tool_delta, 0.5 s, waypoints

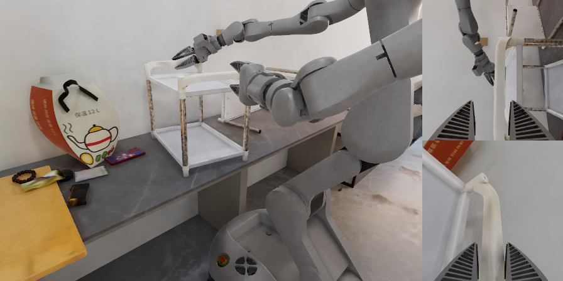R -175 129 1308, -89 42 17, -27 -79 55, 43. L 70 113 765, -28 -2 96, 1 100 3, 54. Camera 503, 0 39 92, 100 0 0

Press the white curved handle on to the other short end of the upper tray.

R499500456500500500512 L500500500500500500501
